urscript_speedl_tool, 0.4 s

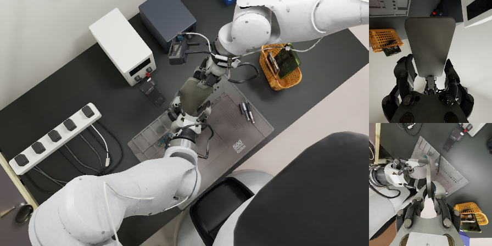R 44 825 243, -39 87 -31, 16 39 91, 9. L 18 876 213, 15 41 90, -90 -31 30, 71. Camera 1081, 0 99 16, 100 0 0

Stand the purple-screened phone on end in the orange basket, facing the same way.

speedl(in_tool([-0.003, 0.000, 0.002, 0.00, 0.00, 0.00]), a=5) # right
rq_move(255) # right
speedl(in_tool([0.000, 0.000, 0.001, 0.00, 0.00, 0.00]), a=5) # left
rq_move(50) # left
